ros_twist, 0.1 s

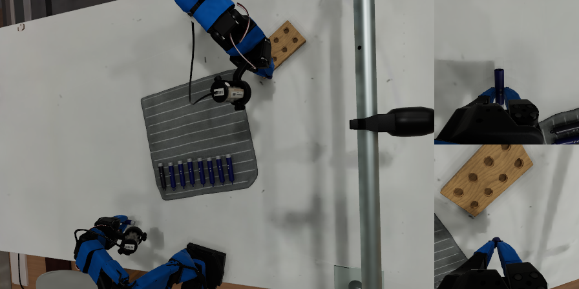R -166 -128 85, -27 30 -91, -96 -4 27, 4. L 212 223 47, 9 -3 -100, -7 -100 3, 11. Camera -263 -25 665, 34 7 -94, -94 -1 -34

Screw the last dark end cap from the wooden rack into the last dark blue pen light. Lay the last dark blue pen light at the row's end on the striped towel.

right_twist: {linear: {x: 0.062, y: 0.058, z: 0.017}, angular: {x: 0.36, y: 0.09, z: -0.05}}
right_gripper: {position: 0.000}
left_twist: {linear: {x: -0.048, y: -0.114, z: 0.005}, angular: {x: -0.03, y: -0.09, z: -0.66}}
left_gripper: {position: 0.000}
